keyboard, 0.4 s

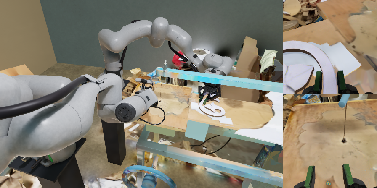R 31 548 765, 25 45 86, 96 1 -28, 38. L 361 632 867, -58 46 -67, -75 1 66, 20. Camera 652, 0 56 83, 100 0 0

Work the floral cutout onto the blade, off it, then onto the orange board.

L> d11 r2 s5 x19
